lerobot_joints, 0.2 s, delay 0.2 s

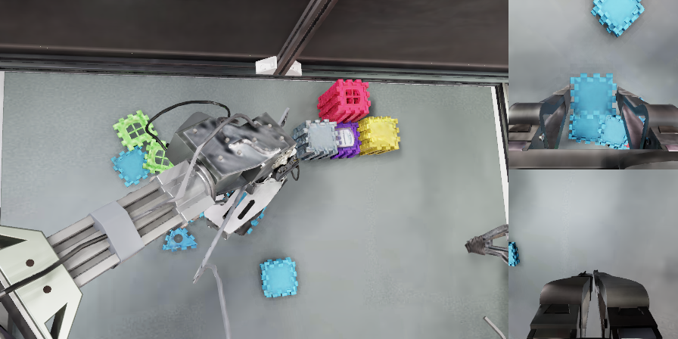R joints -44 -28 58 21 40 32, 133 -256 105, 8 43 -90, 2 -90 -43, 0. L joints 32 29 -1 -13 66 -104, 203 70 53, -23 -5 -97, -74 66 15, 49. Camera 144 192 713, 16 -20 -96, -5 -98 20
{"right_j1.pos": -43.8, "right_j2.pos": -28.1, "right_j3.pos": 58.2, "right_j4.pos": 21.1, "right_j5.pos": 39.7, "right_j6.pos": 32.2, "right_grip.pos": 0, "left_j1.pos": 32.2, "left_j2.pos": 28.8, "left_j3.pos": -0.7, "left_j4.pos": -13.0, "left_j5.pos": 65.5, "left_j6.pos": -104.3, "left_grip.pos": 89}

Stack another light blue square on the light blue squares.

{"right_j1.pos": -43.8, "right_j2.pos": -28.1, "right_j3.pos": 58.2, "right_j4.pos": 21.1, "right_j5.pos": 39.7, "right_j6.pos": 32.2, "right_grip.pos": 0, "left_j1.pos": 27.1, "left_j2.pos": 29.6, "left_j3.pos": -3.2, "left_j4.pos": -15.3, "left_j5.pos": 67.0, "left_j6.pos": -89.6, "left_grip.pos": 77}
